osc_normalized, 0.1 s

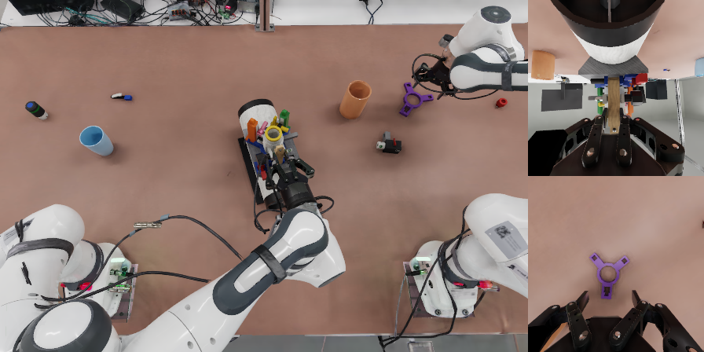R 581 -564 96, 4 1 -100, -51 -86 -3, 84. L 266 -30 253, 93 28 -24, -28 96 0, 24. Camera -87 14 1038, 35 0 -94, -1 -100 0

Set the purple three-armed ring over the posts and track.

[0.010, -0.002, -0.018, -0.008, 0.010, -0.023, -0.99, 0.000, 0.000, 0.000, 0.000, 0.000, 0.000, 1.00]
